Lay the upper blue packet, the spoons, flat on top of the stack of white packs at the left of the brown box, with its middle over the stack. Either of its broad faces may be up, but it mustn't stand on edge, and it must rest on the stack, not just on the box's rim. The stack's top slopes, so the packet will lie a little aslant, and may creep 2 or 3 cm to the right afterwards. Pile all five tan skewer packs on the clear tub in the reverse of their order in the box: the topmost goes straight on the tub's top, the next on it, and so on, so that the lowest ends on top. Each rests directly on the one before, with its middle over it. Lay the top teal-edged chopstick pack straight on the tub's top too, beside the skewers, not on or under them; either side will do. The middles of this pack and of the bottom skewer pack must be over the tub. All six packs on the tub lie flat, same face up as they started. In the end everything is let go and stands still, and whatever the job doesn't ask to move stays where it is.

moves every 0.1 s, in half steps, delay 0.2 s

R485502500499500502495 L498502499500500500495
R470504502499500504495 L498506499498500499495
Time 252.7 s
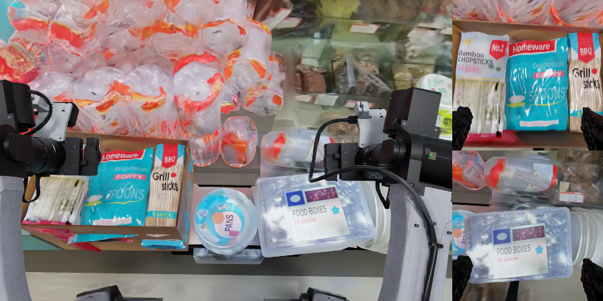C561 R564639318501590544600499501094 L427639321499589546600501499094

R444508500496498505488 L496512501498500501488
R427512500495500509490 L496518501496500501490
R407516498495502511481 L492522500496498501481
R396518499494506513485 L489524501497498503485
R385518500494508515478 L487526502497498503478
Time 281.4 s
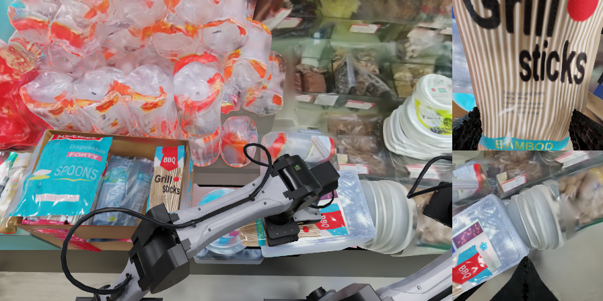C561 R605646300510587549590513458000 L529683297498600496521497402072

L517534499499510498490
L515536500499508498490
L513540500499508498490
L511536499497506497490
L513530500497506495490
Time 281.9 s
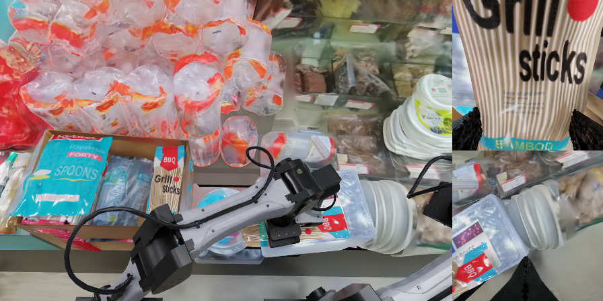C561 R605646300510587549590513458000 L531686297499600497519497402072

L515524500499506496490
L513522500499506496490
L511520499497506497490
L511520497497506497490
L509516496497506497490
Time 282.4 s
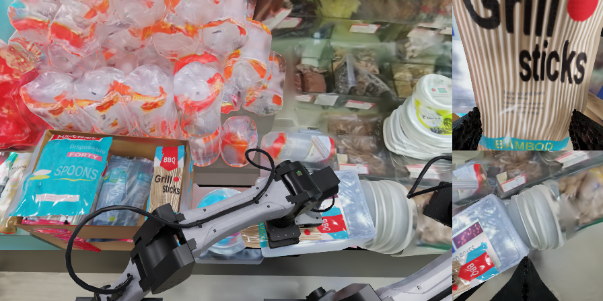C561 R605646300510587549590513458000 L531688297499600497519497402072

L507512498
L505506497
L503502497
L501500496
L499500496
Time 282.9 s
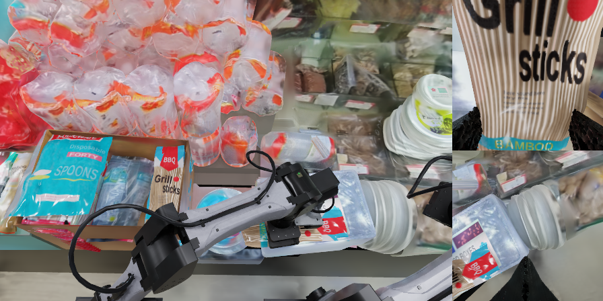C561 R605646300510587549590513458000 L532690298500600498516498401072

hold
hold
hold
hold
hold
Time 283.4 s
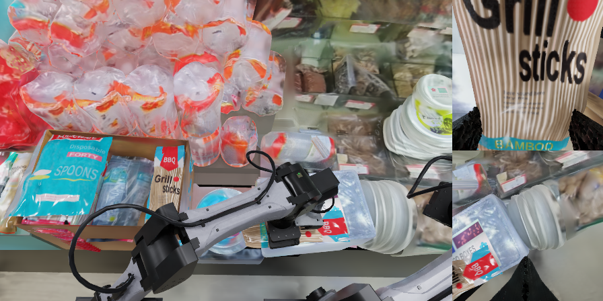C561 R605646300510587549590513458000 L532690297500600497516497401072

L498500499500500500523
L498498499500500500523
L500498500502500501515
hold
L499498504
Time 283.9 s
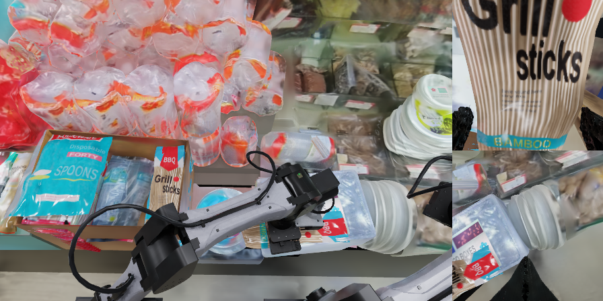C561 R605646300510587549590513458000 L532690297500600496516496401093

L499500504
L494472505502498501500
L490446505
L465430513500482500500
L438426521499468502500
L412434522497454503500
L400428529498444499500
L424438517499458498500
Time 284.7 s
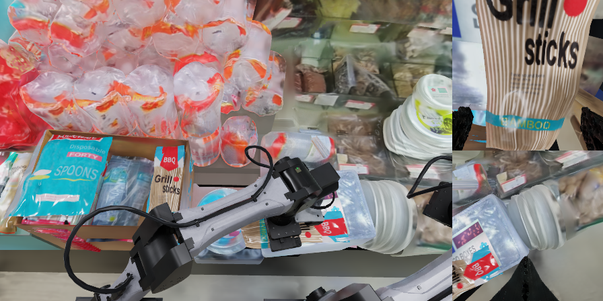C561 R605646300510587549590513458000 L530685298500600496521496402093

L430444513499458498500
L428452512496454499500
L438462505496462499500
L430454511497458497500
L424452511497454495500
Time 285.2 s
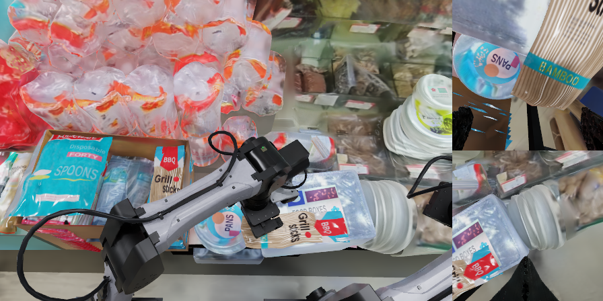C561 R605646300510587549590513458000 L516678304501600496546496411093

L409454511495446494500
L402456513494442492500
L404462509495442490500
L407468504493444488500
L412476503494446486500
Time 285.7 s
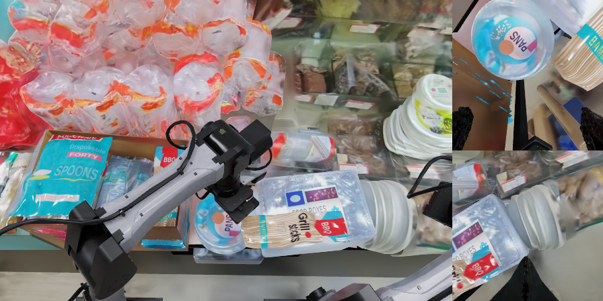C561 R605646300510587549590513458000 L501673309504600495570493429093

L415478506497446482500
L419482512499446481500
L423482513500446479500
L425482515500446479500
L425482515500448479500
